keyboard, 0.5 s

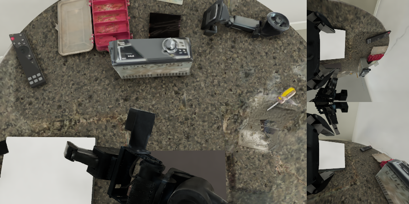R -151 797 156, -65 61 45, 70 71 3, 107. L -334 794 158, 66 61 44, 70 -72 -5, 107. Camera 910, 0 95 31, 100 0 0

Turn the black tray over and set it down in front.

R> a11 f4 s8 k2 L> a12 f4 s8 k2
